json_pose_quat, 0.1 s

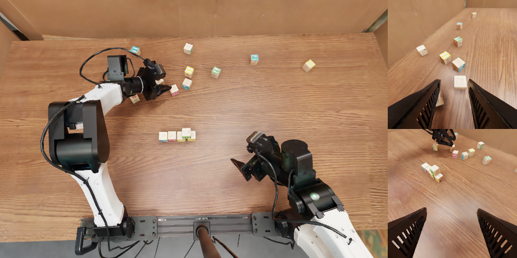R 218 -131 123, 57 51 -64, 66 -75 0, 93. L 498 126 75, 39 -77 -50, -90 -43 -4, 46. Camera 66 33 790, 32 -1 -95, -3 -100 0
{"right": {"position": [0.218, -0.131, 0.123], "rotation": [0.150, -0.848, -0.321, -0.395], "gripper": 0.093}, "left": {"position": [0.498, 0.126, 0.075], "rotation": [0.249, 0.727, -0.471, 0.432], "gripper": 0.046}}

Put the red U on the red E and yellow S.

{"right": {"gripper": 0.094}, "left": {"position": [0.489, 0.117, 0.056], "rotation": [0.269, 0.727, -0.472, 0.420]}}
